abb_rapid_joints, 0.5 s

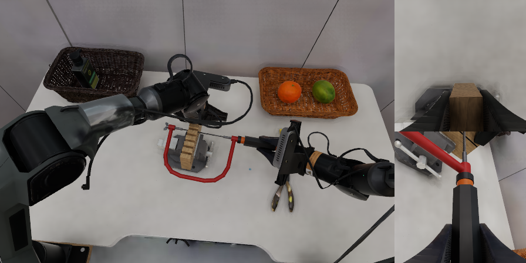R joints -9 97 -25 -70 -53 -31, 311 -180 118, 56 69 -46, 70 -9 70, 24. L joints -44 122 -94 15 52 -44, 378 0 121, 34 -4 -94, -15 -99 -1, 26. Camera -1 -30 699, 50 4 -86, 8 -100 0
T_ROB_R: MoveAbsJ [-9.0,97.4,-24.6,-70.3,-53.1,-31.1], vmax, fine, tool0;
T_ROB_R: g_MoveTo 24.2;
T_ROB_L: MoveAbsJ [-44.1,122.0,-94.3,15.2,52.1,-43.7], vmax, fine, tool0;
T_ROB_L: g_MoveTo 26.2;

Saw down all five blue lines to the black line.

T_ROB_R: MoveAbsJ [-3.7,91.2,-23.4,-68.2,-50.6,-25.7], vmax, fine, tool0;
T_ROB_R: g_MoveTo 0.2;
T_ROB_L: g_MoveTo 0.0;
